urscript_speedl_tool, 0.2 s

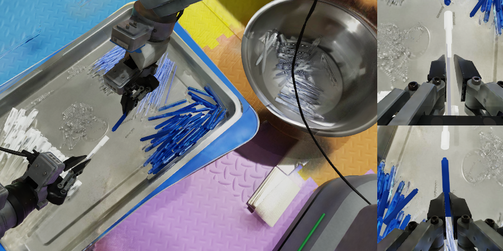R -132 662 201, -33 82 -48, -83 0 56, 7. L -212 659 95, 43 73 53, 78 1 -63, 11. Camera 734, 1 97 25, 100 -1 0

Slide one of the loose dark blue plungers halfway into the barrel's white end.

speedl(in_tool([0.026, -0.001, 0.013, 0.01, -0.05, 0.01]), a=5) # right
rq_move(255) # right
speedl(in_tool([-0.001, -0.001, -0.001, 0.00, 0.00, 0.00]), a=5) # left
rq_move(255) # left
